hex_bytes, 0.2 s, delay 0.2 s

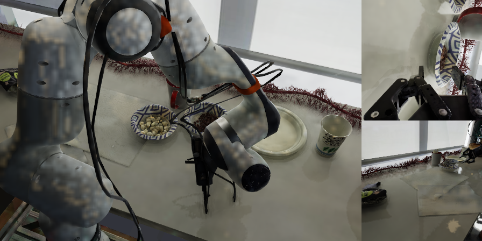R 106 864 729, -17 57 81, -12 -82 55, 50. Camera 912, 0 73 68, 100 0 0

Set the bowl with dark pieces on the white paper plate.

8078008038008008006FE
